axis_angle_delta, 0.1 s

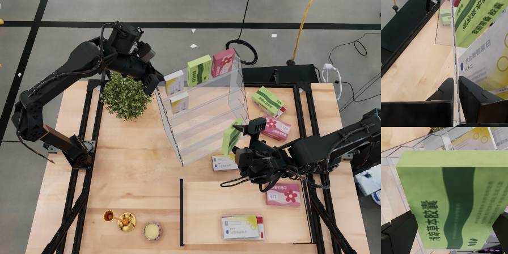R 9 -104 287, 62 62 -47, 64 -6 77, 65. L 195 126 323, 15 -71 -69, -86 -44 27, 3. Camera -291 17 1058, 39 2 -92, 2 -100 -1

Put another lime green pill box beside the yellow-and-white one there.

right position: 3.5 2.1 0.9; rotation: 0.61 0.43 -0.66 20.8; gripper: 5.9
left position: 0.0 0.0 0.0; rotation: 0.94 -0.31 -0.16 0.1; gripper: 0.0
